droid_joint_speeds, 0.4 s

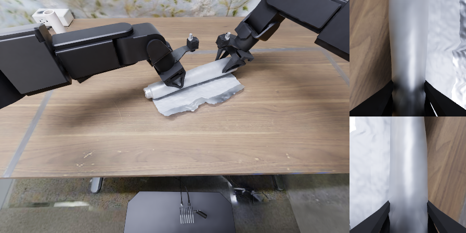R joints -75 25 77 -56 -5 77 -8, 643 -128 33, -7 48 -88, 90 41 15, 42. L joints 68 -28 -84 90 75 -3 -62, 573 20 32, 10 -40 -91, -90 -43 9, 35. Torso joints 68. Base. Camera 219 25 412, 51 1 -86, 1 -100 0

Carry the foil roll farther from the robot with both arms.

[0.00, 0.01, 0.01, -0.01, 0.02, 0.00, -0.05, 0.28, 0.00, -0.01, 0.01, 0.02, -0.01, 0.00, 0.01, 0.34, 0.000, 0.000, 0.000, 0.000]
